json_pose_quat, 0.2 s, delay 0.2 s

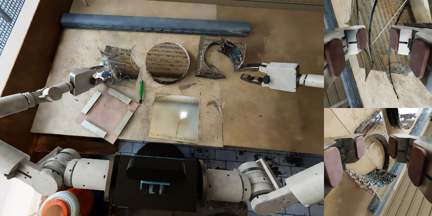R 623 -458 198, 44 63 -64, 40 50 77, 51. L 641 425 44, 69 -40 -60, -51 32 -80, 51. Camera 68 -9 1088, 31 2 -95, 8 -100 1
{"right": {"position": [0.623, -0.458, 0.198], "rotation": [0.121, 0.288, 0.858, 0.407], "gripper": 0.051}, "left": {"position": [0.641, 0.425, 0.044], "rotation": [0.224, -0.440, 0.779, -0.386], "gripper": 0.051}}

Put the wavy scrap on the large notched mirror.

{"right": {"gripper": 0.050}, "left": {"position": [0.624, 0.436, 0.046], "rotation": [0.204, -0.448, 0.799, -0.347]}}
